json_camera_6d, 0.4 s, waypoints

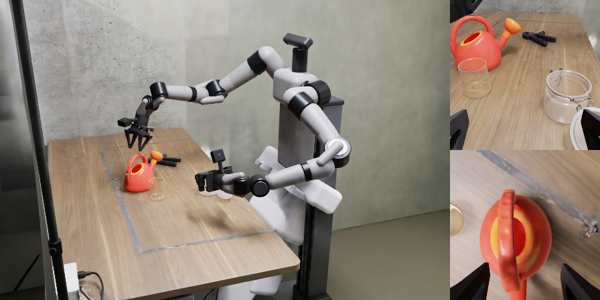R -365 -12 1982, -22 97 4, -81 -21 56, 55. L -62 91 1765, -50 -17 85, 86 -18 47, 89. Camera 839, 0 -94 -34
{"right": {"position": [-0.365, -0.012, 1.982], "rotation": [-0.549, -0.096, -0.830, -0.805, -0.206, 0.556], "gripper": 0.055}, "left": {"position": [-0.062, 0.091, 1.765], "rotation": [-0.075, -0.970, -0.232, 0.865, -0.179, 0.469], "gripper": 0.089}}

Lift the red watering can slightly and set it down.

{"right": {"position": [-0.360, 0.018, 1.976], "rotation": [-0.495, -0.088, -0.864, -0.844, -0.186, 0.502], "gripper": 0.036}, "left": {"position": [-0.062, 0.091, 1.765], "rotation": [-0.075, -0.969, -0.234, 0.865, -0.180, 0.468], "gripper": 0.090}}
